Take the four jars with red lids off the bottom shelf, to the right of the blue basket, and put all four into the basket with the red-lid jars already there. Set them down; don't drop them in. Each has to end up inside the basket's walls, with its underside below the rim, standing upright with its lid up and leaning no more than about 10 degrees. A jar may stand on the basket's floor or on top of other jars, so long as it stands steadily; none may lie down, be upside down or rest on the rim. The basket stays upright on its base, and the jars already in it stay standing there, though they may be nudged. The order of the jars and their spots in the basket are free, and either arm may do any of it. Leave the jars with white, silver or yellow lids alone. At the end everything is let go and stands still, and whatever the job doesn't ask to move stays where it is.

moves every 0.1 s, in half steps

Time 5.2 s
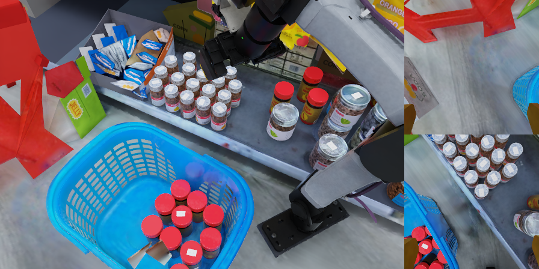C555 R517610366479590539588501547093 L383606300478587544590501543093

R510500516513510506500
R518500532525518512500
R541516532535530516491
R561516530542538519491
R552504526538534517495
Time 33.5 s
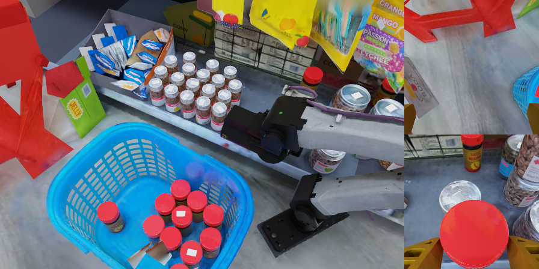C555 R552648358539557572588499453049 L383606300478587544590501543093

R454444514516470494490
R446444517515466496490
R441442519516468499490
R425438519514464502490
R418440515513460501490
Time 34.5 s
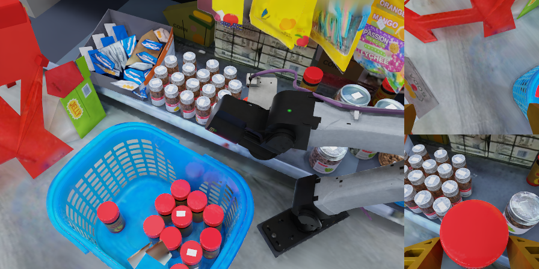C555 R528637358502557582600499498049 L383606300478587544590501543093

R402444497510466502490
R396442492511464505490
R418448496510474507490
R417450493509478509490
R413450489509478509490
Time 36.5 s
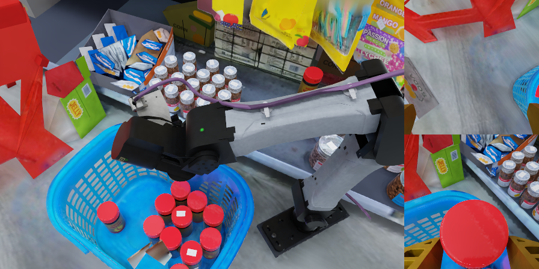C555 R473631340458556572586500551049 L383606300478587544590501543093

R423516485506490520490
R426540488506490516490
R440548488506492511490
R446558493504492511490
R447556500504494515490
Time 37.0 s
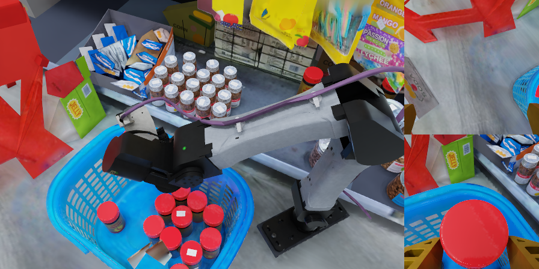C555 R465642339454555570583500555049 L383606300478587544590501543093

R443562505503494517490
R449550505504496515490
R453550507504496515490
R455552512503496517490
R458564516503496517490
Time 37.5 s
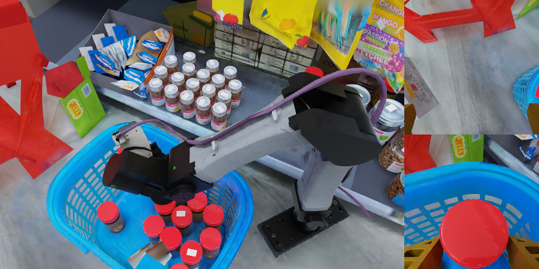C555 R460657339451555567581500559049 L383606300478587544590501543093

R463554514502496514490
R466554511501496512490
R464552512500498513490
R467564516499498511490
R474558514500498509490
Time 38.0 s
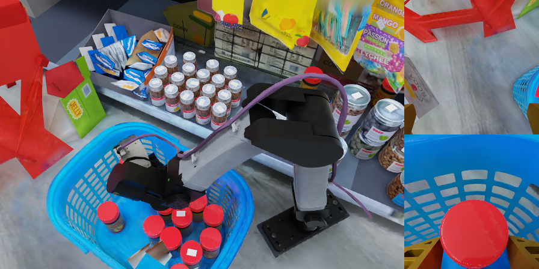C555 R458672341451558565579499561049 L383606300478587544590501543093

R481562518499500506490
R481554518498500508490
R480552520498502508490
R484548517498502508490
R485530513500500509490
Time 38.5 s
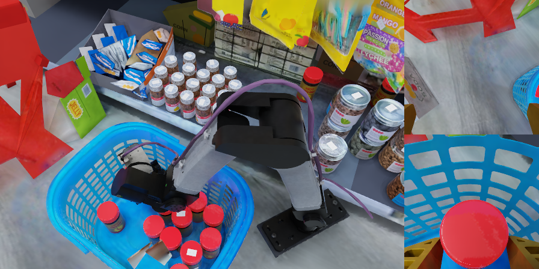C555 R458684343454562563579497561049 L383606300478587544590501543093

R484522510500500509490
R486518511502502510490
R487522509503502508490
R489524510503502508490
R489520510503502508490
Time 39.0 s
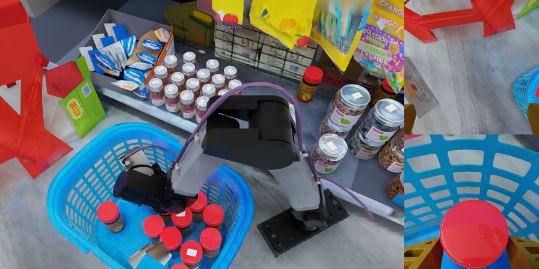C555 R458689343454564562579497562049 L383606300478587544590501543093

R489514510503502508490
R489510510503502508490
R489510510503502508490
R490512508505502509490
R490510508505502509490
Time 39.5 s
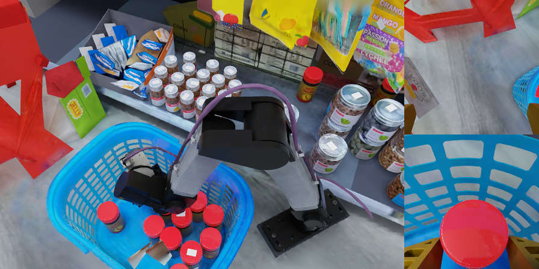C555 R458691344454564562579497561049 L383606300478587544590501543093

R490508508505502509490
R494508508504502506490
R494508508504502506490
R495508506504502506490
R495508506504502506490
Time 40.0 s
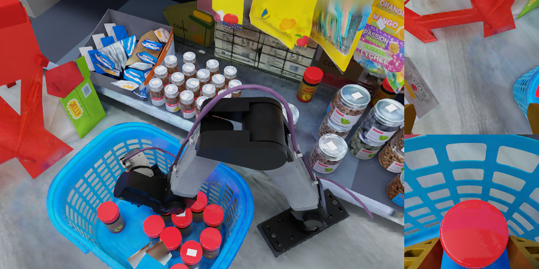C555 R458691344453563562579498561049 L383606300478587544590501543093

R497508507
R500508504
R505506504
R507506503
R508506502
